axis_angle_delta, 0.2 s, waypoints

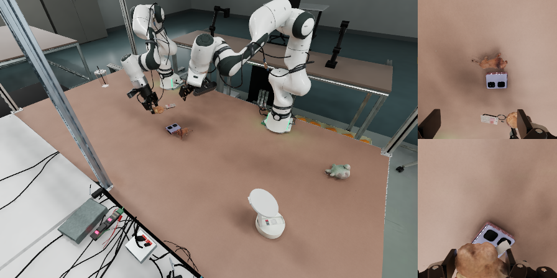R 486 -124 159, -12 29 -95, -93 -35 1, 62. L 457 166 338, -13 -39 -91, 95 -30 0, 89. Camera 1178 814 892, -60 -44 -66, -59 81 0

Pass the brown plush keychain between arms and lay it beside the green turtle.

right position: -1.2 4.5 1.1; rotation: 0.02 -0.04 -1.00 10.3; gripper: 2.3
left position: -0.6 -4.1 -1.7; rotation: -0.27 0.05 0.96 8.8
